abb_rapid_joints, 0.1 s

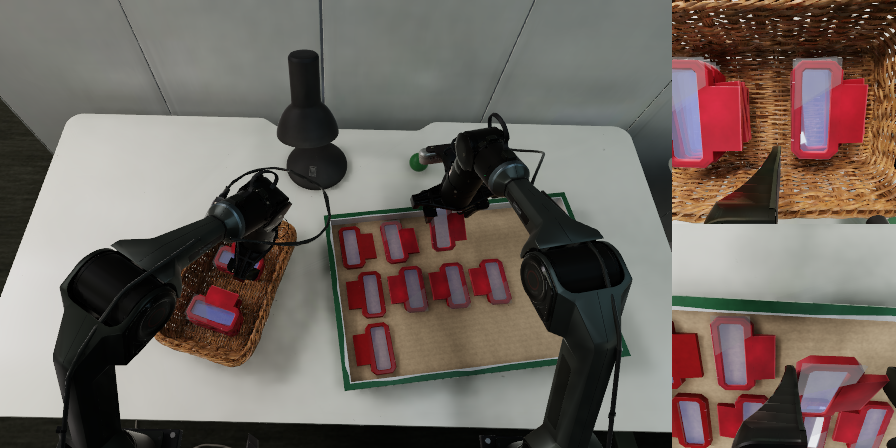R joints 13 124 -99 -2 66 2, 437 -222 106, 2 1 -100, 16 -99 0, 70. L joints -31 118 -81 16 61 -114, 351 155 92, 5 23 -97, 95 -30 -2, 89. Camera 0 0 889, 46 0 -89, 2 -100 1
T_ROB_R: MoveAbsJ [12.7,124.2,-98.8,-1.7,65.9,1.6], vmax, fine, tool0;
T_ROB_R: g_MoveTo 69.9;
T_ROB_L: MoveAbsJ [-31.4,118.4,-81.1,16.4,60.9,-114.0], vmax, fine, tool0;
T_ROB_L: g_MoveTo 89.0;

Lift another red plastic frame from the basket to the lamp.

T_ROB_R: MoveAbsJ [12.5,130.0,-101.5,-1.4,65.9,1.4], vmax, fine, tool0;
T_ROB_R: g_MoveTo 59.3;
T_ROB_L: MoveAbsJ [-31.5,121.4,-79.4,16.8,56.8,-115.0], vmax, fine, tool0;
T_ROB_L: g_MoveTo 89.7;
